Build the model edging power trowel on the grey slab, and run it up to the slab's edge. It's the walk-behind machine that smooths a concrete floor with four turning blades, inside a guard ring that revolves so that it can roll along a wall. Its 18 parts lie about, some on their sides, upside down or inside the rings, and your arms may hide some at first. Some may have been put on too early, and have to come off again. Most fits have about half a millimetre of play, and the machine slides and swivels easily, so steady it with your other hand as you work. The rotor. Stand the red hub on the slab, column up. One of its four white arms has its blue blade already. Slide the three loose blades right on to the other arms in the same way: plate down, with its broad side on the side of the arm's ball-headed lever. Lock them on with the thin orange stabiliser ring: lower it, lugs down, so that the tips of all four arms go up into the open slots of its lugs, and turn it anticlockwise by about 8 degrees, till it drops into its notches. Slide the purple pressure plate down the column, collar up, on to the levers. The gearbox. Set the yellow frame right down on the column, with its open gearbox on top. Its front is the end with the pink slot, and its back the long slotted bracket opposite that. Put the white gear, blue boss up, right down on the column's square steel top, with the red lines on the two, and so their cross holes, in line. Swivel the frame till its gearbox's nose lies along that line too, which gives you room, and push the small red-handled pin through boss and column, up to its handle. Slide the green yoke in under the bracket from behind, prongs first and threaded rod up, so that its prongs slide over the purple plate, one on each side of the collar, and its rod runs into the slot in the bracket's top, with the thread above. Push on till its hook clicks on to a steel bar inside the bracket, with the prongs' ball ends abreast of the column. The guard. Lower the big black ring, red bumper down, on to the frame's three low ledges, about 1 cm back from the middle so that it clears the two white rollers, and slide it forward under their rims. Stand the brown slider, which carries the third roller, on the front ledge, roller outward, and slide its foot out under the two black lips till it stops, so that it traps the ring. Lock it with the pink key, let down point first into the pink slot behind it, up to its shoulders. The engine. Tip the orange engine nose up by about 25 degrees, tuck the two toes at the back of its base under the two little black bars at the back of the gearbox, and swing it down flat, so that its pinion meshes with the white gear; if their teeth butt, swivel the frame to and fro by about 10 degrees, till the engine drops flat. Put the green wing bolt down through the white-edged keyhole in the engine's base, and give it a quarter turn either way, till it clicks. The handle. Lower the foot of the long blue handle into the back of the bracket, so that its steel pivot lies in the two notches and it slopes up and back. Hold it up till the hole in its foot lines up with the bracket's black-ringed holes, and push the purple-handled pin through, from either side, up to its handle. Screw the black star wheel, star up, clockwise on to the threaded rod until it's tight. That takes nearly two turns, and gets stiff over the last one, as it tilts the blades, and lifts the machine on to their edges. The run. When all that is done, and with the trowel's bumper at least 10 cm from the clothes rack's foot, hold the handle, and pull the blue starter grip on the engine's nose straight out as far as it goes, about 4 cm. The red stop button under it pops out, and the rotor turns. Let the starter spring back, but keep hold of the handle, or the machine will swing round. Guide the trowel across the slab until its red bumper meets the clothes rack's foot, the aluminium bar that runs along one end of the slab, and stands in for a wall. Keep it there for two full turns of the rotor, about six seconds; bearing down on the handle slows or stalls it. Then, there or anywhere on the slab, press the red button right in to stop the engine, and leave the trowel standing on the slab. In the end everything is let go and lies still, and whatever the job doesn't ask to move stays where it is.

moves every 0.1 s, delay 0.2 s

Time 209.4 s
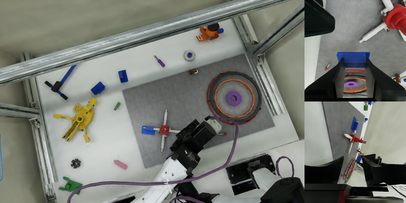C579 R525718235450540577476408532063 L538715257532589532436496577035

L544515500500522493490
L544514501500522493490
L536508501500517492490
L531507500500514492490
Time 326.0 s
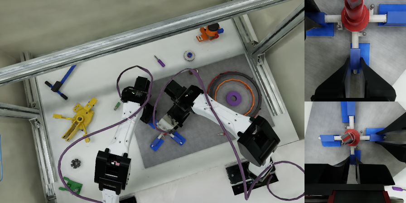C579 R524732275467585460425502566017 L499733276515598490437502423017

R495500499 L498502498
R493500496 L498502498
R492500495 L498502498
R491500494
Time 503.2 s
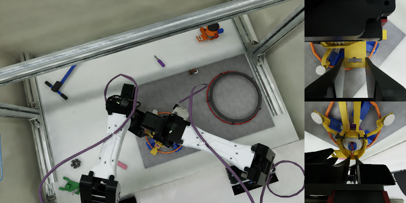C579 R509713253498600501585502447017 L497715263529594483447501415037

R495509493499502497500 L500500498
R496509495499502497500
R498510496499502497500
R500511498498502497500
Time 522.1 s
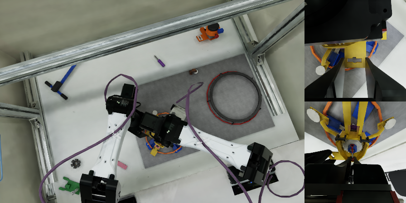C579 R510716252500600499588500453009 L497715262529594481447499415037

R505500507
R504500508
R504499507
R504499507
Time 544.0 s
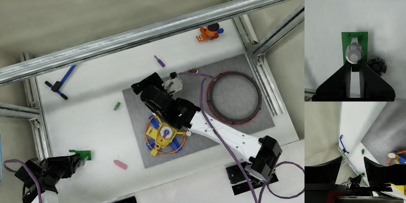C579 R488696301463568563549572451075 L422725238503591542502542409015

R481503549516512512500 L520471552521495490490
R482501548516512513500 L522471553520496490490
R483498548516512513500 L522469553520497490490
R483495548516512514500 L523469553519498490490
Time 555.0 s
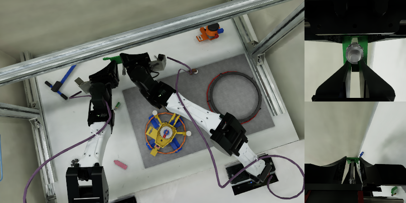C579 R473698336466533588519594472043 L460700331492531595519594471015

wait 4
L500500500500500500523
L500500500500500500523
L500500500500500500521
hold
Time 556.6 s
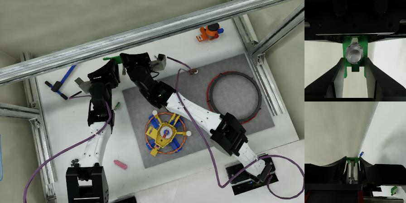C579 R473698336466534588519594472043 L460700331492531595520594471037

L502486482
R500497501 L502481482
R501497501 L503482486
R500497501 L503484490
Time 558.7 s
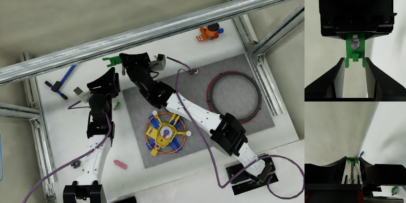C579 R472698336465533588519594472043 L461696320491531595519594471037

hold
hold
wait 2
R503502501499499498490 L503503495496503500532
R507505502497498495490 L506504489492506500532
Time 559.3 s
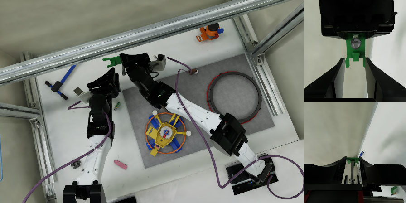C579 R473698336465533588519594472043 L461696320491531595519594471037

R515511503494496490490 L511507480486510500524
R523517505490494484490 L516507472481514501500
R531523504487492480490 L520508467478517501500
R535528502485490477490 L524510465476518501500
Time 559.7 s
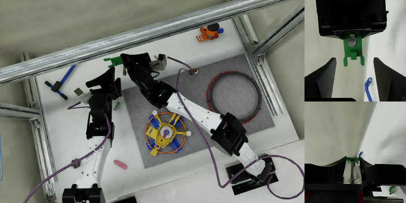C579 R474699336466536587522593470043 L463697317494537593517592464069

R536530496483488476490 L525510466475519500500
R536530491481486476490 L526510465474519500500
R536526486480486478490 L525510463474520500500
R538523483479485480490 L525510460474519500500
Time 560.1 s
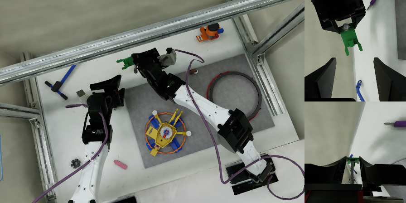C579 R486707339471554579541582459043 L468699308506555583508583445069

R528515484484488485490 L519507467480515499500
R529514481483488487490 L520506467480515499500
R530513479482488487490 L522505466479515499500
R524510480485489490490 L519502472483513499500
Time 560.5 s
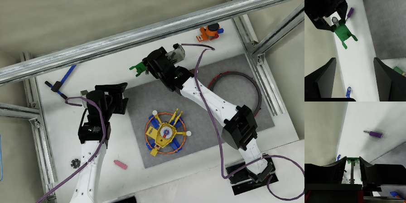C579 R497715337476571566557565451043 L473702300516571569498570428069

R529509479483489490490 L520505470481514499500
R534510476481489490490 L520512466478515499500
R529509477483490491490 L518512470479513498500
R532508474481490492490 L520515469478513498500
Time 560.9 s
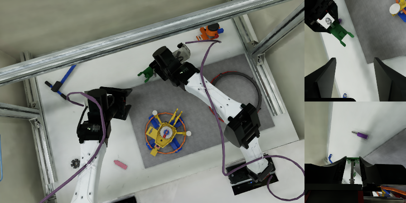C579 R505719333479582554567552447043 L477700293522579557488560421069

R534507471480490492490 L520518465475514498500
R528504472482490494490 L518516469478512499500
R532504469480490494490 L519514467477513499500
R534505465477490495490 L519513463476514499500
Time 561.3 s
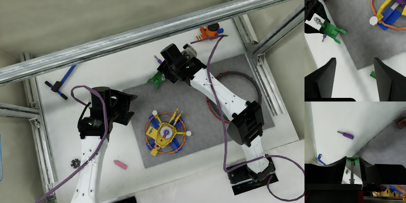C579 R514723328483590539573538444043 L481702287527587542478548415069

R530505466479491495490 L517511467478512498500
R533505462476491496490 L518512464476512498500
R535504458474491496490 L518512461474513498500
R530503460476492497490 L516509466477511498500
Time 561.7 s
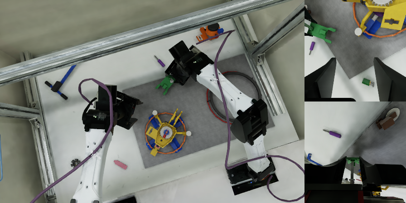C579 R523724323485596524578526443043 L486703281529592526467535412069

R532502456474493498490 L517509463476512498500
R532501454473493499490 L516508461475511499500
R528501456475494499490 L514506465477510499500
R526500457476495499490 L514506466478509499500
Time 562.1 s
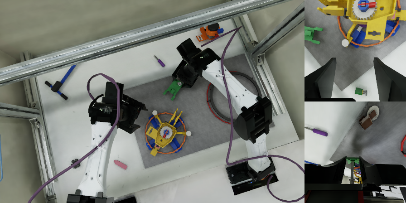C579 R531725316486599508581516443043 L489705274529595509457521412069

R523499460477495500490 L512505467479507499500
R518498462479496500490 L510503471481506498500
R513498466482496500490 L507502478484503498500
R508499468485497500490 L505501483487501498500
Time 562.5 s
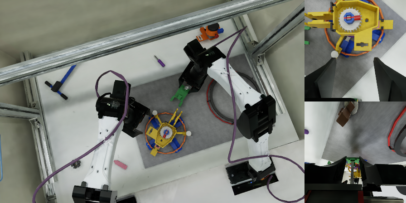C579 R538725310487599493582507444043 L493707268528596494449510415069

R504500469487497500490 L504501487489500498500
R501500470489498500490 L504501489490500498500
R498499473490498500490 L504501490491500498500
R496500475491498501490 L504501490491500498500
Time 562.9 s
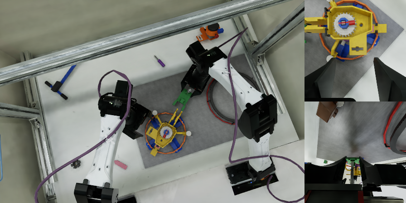C579 R540726305487598486583503444043 L493707266528596489447506416069

R493501477492498501490 L504502490491499498500
R493502476492498501490 L503500491493499499500
R494501479492499501490 L501499493496499499500
R495499482493500501490 L501498496
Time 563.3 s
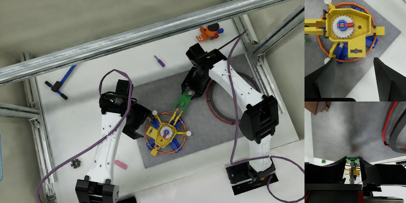C579 R540726303487598485584502445043 L494707264529594484447502415069

R497498484493500501490 L500498499
R498498485493500500490
R498498484492500500490
R498499484492500500490
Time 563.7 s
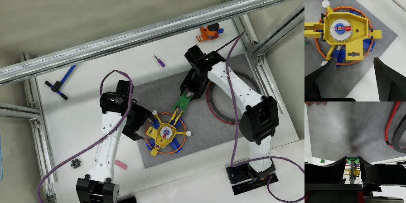C579 R539727302487598485584503446043 L494707263530594481447500415069

R499499485492500500490
R500500487493500499490
R501501491495500499490
R502502495497500499490
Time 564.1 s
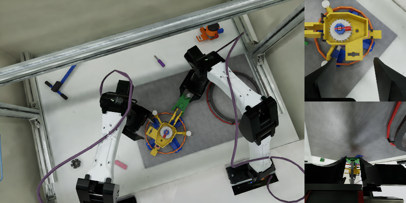C579 R538726299486597482584502446043 L494707263530594481447500415069

R501502499
R501503501
R500503501
R500503502
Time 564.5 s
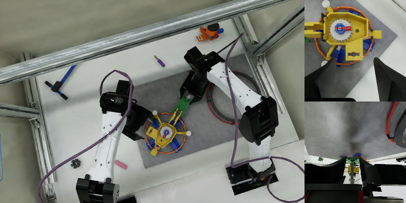C579 R538725297486597478584500446043 L494707263530594481447500415069

R500503502
R500503502
R500503502
R500503502
R500503502
R500503502
R500503502
R500502502
R500501502
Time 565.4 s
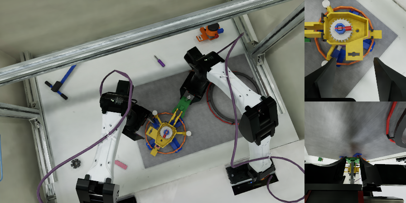C579 R538726297486597478584500446043 L494707263530594482447500415069

R500500502
R499499502
R499499502
L501506499
L502512498
L502511498
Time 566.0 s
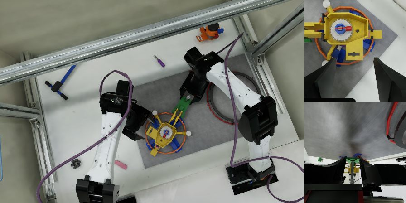C579 R538726297486597478584499446043 L494707263530594482447500415069

L503511499
L505509501
L505509500
L506509500
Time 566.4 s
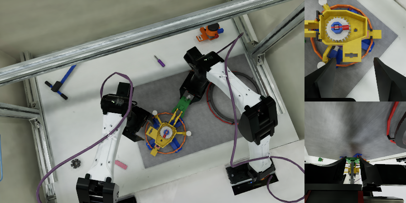C579 R538726298486597478584500446043 L494711262530594481447499415069

L505507501
L505507500
L505506500
L505507500
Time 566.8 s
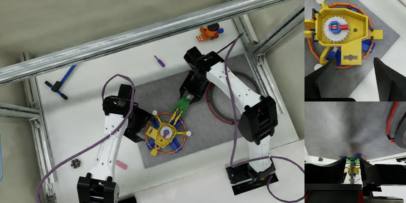C579 R538726298486597478584500446043 L495714261530594481447499415069

L505504500
L504502501
L503501501
L503500500
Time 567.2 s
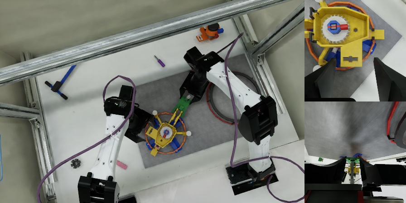C579 R538726298486597478584500446043 L496715261529594481447500415069

L503500500
L502500500
L502499500499500500460
L501499500499500500460
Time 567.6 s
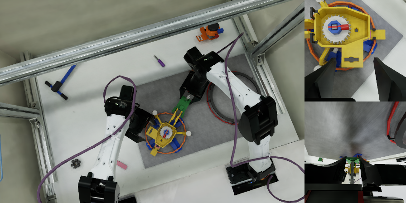C579 R538726298486597478584500446043 L496716261530594482447500415069

L500499500499500500460
L500499500499500500464
L500499500500500500464
L500499500500500500464
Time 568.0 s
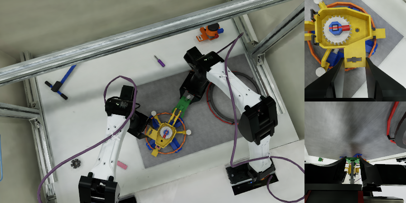C579 R538726298486597478584500446043 L496716261530594482447500415037

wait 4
R499500500
R497500500500498500490
R495500500500497500490
R493501500500496499490
R494502496499495498490
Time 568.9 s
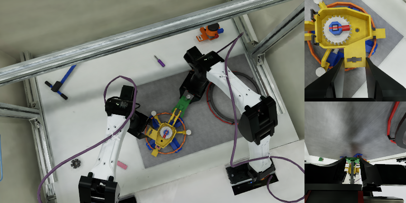C579 R537726298486597479584501446043 L496716261529594482447500415037

R496503494498495498490
R500502493498496498490
R503502493498497498490
R504501494498498498490
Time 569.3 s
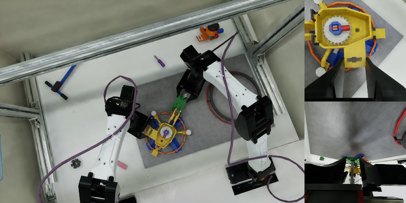C579 R534726300485597480586503448043 L496715261529594482447500415037

R504501494498498498490
R504501494498498498490
R504501495498499498490
R503501496
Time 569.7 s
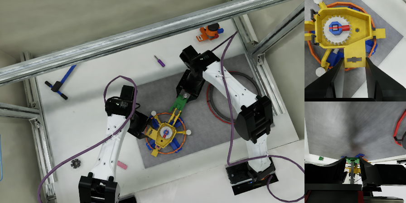C579 R534726299486597480586502449043 L496715261529594482448500415037

R501501497
R501501498
hold
hold
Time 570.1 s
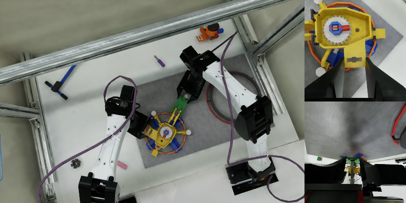C579 R535726298487597479587501450043 L496715261529594482448500415037

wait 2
R500502500
R500502499
R500502499
R500502499500499500490
R500502499
R500502499
R500502499
R500502499
R500502499
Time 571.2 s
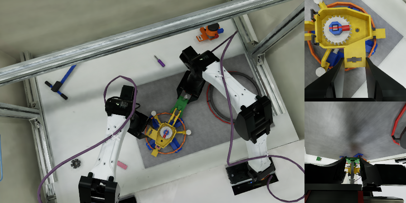C579 R535726298487597478587500451043 L496715261529594482448500415037

hold
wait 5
R498500500
R497500499
R495500497500499500490
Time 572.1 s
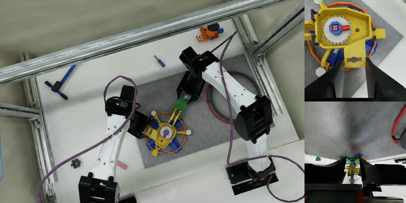C579 R535726298488597478587500451043 L496715261529594482448500415037

R494500496499498500490
R494500494
R494499494
R493497491
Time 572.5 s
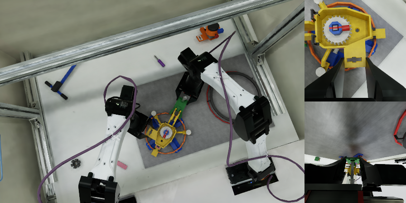C579 R534727297488597477588500452043 L496715261529594482448500415037

R493496488
R491495484501502501490
R490491484502503501490
R490485490503504502490
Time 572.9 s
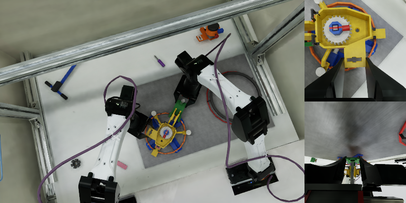C579 R533730293490596475589497455043 L496715261529594482448500415037

R490481495505504503490
R491482497505504503490
R493482496504504503490
R492481496504504503490
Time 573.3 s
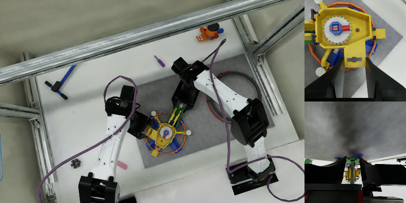C579 R531731288491596474589495454044 L496715261529594482448500415037

R492482495504503503490
R492482495504503503490
R492482495504503503490
R493482498504503504490
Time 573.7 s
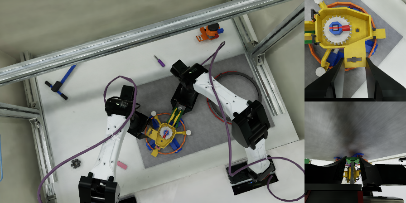C579 R530731286491596474588495453044 L496715261529594482448500415037

R495482499503503503490
R495482499503502503490
R496482500502502503490
R496482500502502503490
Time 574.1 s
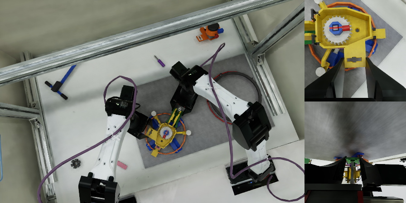C579 R529731285491597476588496453044 L496715261529594481448499415037

R496482500502502503490
R497483500502502503490
R497486500502501502490
R499491499
R498493498
